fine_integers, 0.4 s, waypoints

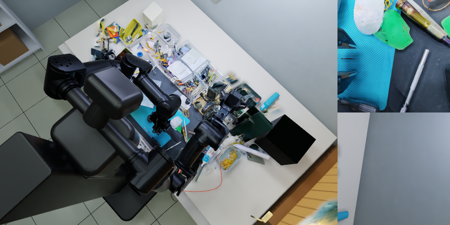R 563 -240 242, 95 12 -28, 13 -99 1, 107. L 192 -67 24, 1 0 -100, -100 -9 -1, 36. Camera 32 -283 1234, 21 20 -96, 70 -72 0
56343,-23964,24219,-24510,-1611,-18420,10660,19203,-6687,2444,-23101,21185,-60,3629

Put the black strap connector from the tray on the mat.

56343,-23963,24219,-24510,-1611,-18420,10660,20808,-5788,5385,-25956,17724,-96,3674
